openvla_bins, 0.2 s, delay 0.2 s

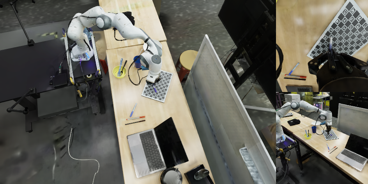R 127 -64 1529, 0 44 90, 95 -28 13, 8. Camera 1371, 0 -46 -89

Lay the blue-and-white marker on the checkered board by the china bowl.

129 130 133 127 129 129 0
